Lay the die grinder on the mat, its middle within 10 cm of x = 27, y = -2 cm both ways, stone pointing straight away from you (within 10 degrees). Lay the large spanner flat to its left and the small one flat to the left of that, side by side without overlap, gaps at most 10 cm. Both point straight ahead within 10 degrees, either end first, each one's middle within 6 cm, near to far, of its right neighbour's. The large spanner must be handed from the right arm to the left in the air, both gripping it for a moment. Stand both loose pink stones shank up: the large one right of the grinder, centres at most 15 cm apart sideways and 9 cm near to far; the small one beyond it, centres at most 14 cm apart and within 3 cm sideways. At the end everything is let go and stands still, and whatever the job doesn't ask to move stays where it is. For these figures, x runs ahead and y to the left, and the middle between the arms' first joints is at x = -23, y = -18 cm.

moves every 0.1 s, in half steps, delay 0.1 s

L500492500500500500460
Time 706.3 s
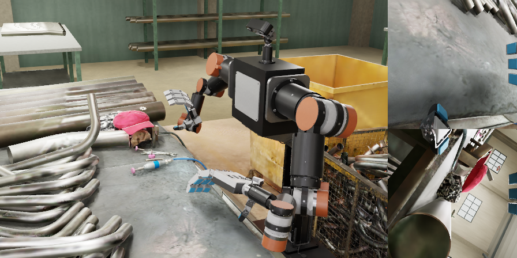C520 R474693816411534470533594510141e518666889 L529694580473596489414480546145e584686580

L500484500500500500460
L498490499500500500460
L498498499500500500460e513502492
L500500500500500500506e515504493
hold
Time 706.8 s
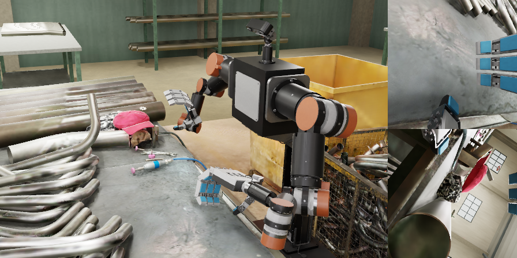C520 R474693816411534470533594510141e518666889 L529693580473596490414480547056e584685579

hold
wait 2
L487498506502500501500e494500504
L453494524509500505500e479496516
L410490549514500507500e457492531
L374486578519502507500e440484544
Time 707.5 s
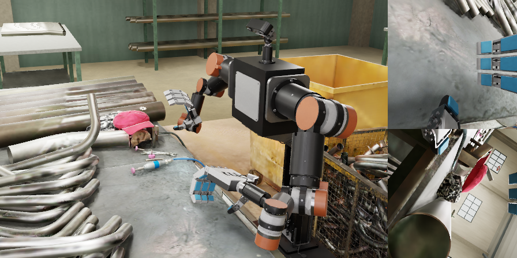C520 R474693816411534470533594510141e518666889 L519692585470595495414475545056e579684583

L348482611521506507500e427474557
L335478645515508505500e416462568
L334474678506512502500e413448577
L347474707495516502500e415434582
L377478719481520506500e425426584
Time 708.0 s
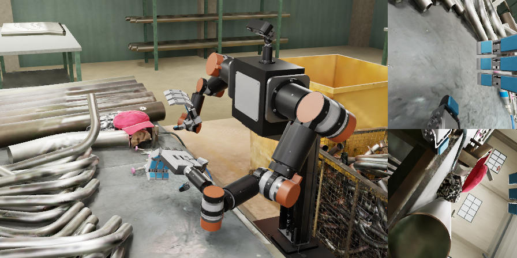C520 R474693816411534470533594510141e518666889 L479687621466594506418468548056e562675599

L405486723469522508500e435418587
L437494705460520511500e449418582
L459498681454520515500e462422578
L474504644453518519500e473426569
L483504607457514521500e484440556
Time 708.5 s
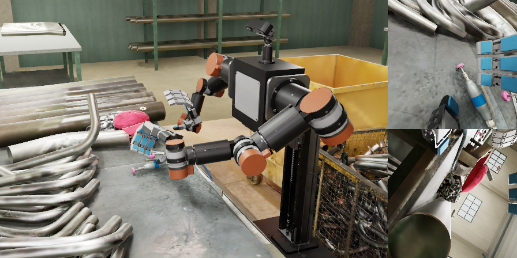C520 R474693816411534470533594510141e518666889 L458687674455587480431481570056e547655620

L491502571466510518500e491456542
L495500538481506512500e496474524
L497500514492504504500e499488510
hold
hold
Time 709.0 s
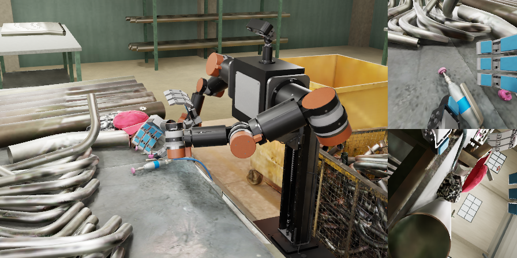C520 R474693816411534470533594510141e518666889 L456687687445576466438490578056e545647628

hold
hold
L500526500500498500500e506520500
L503576503500494500500e515544505
L507588505500494500500e517548506
L508546503e509524503
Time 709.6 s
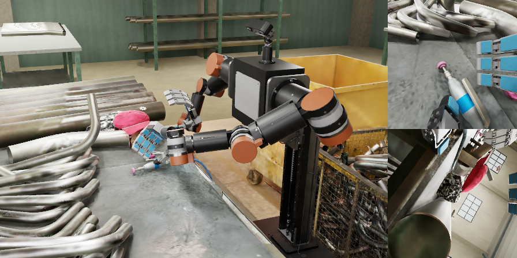C520 R474693816411534470533594510141e518666889 L456697687445576464436489576056e546650629

L502510501
hold
hold
hold
hold
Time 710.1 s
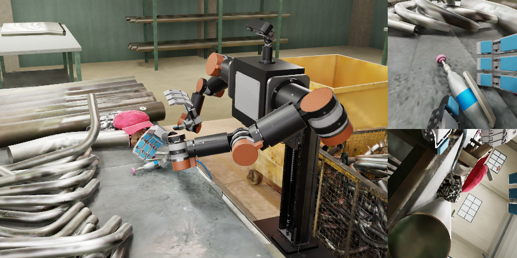C520 R474693816411534470533594510141e518666889 L457700687445576464436489576055e547652630

L503500499500500500460
L503502499500500500460
L500502500500500500487
L500500500500500500483
hold
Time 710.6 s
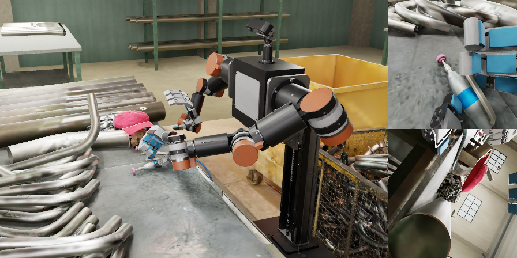C520 R474693816411534470533594510141e518666889 L457700687446576464436490576000e548653630

L500500500
hold
L500492500
L500482500
L499478497
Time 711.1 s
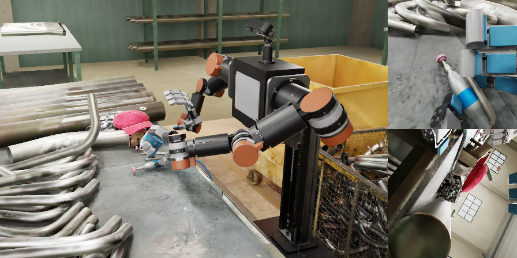C520 R474693816411534470533594510141e518666889 L457698687446576464436490576000e548653629

L498478499
L500486500
hold
hold
hold
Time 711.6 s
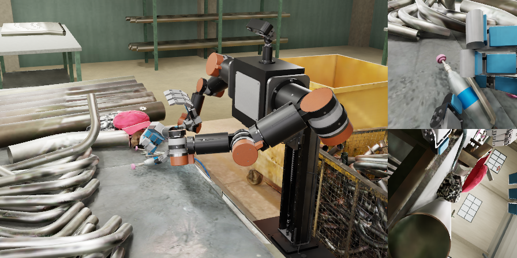C520 R474693816411534470533594510141e518666889 L457695687446576464436490576000e548653628

hold
L504502495500502500500e499500496
L519508483502512501500e501508479
L539514469504524501500e503516461
L554516456506530502500e507520445
L568514448508536503500e510522438
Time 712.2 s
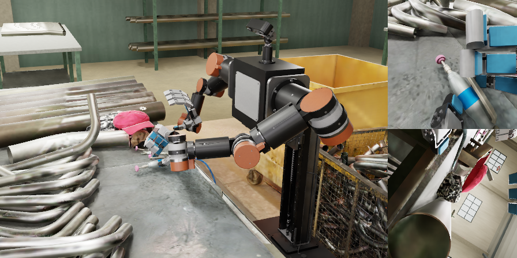C520 R474693816411534470533594510141e518666889 L464697682441576474447487583000e548656622

L577512445509538503500e512520436
L574506448509534503500e515518440
L562504457508526503500e513514452
L539500474506516502500e511508470
L515502488e504502489
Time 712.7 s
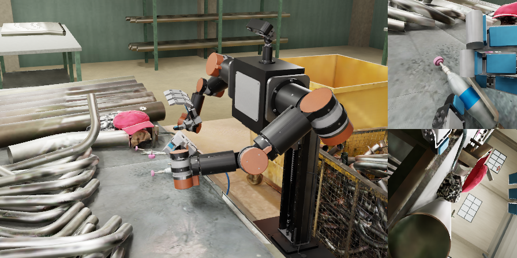C520 R474693816411534470533594510141e518666889 L482698670434575500474478594000e551660608

hold
hold
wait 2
L500504500e500500500
L500512500e501502503
L500512500e501502503
